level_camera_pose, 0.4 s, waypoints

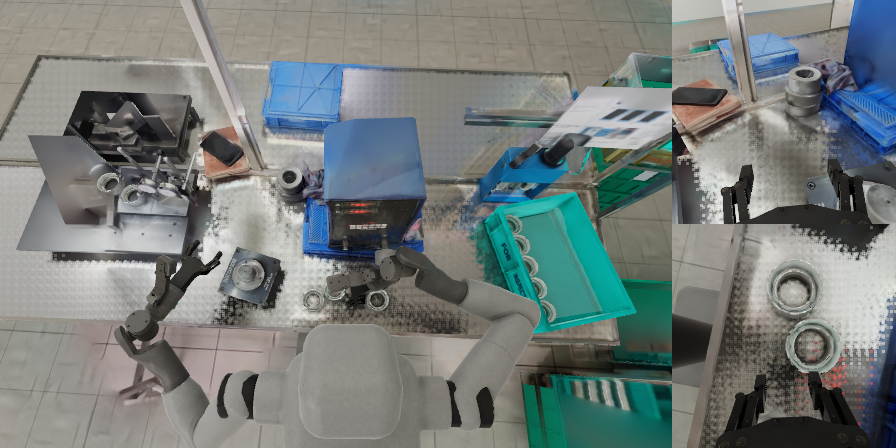R 27 1050 182, -48 87 -10, -20 0 98, 40. L -383 950 297, 43 24 87, 90 -2 -44, 72. Camera 1145, -1 93 37, 100 1 0
R507763296452587490480500598040 L404738324543524587590498456072

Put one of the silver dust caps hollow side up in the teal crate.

R502765296452587490479500598040
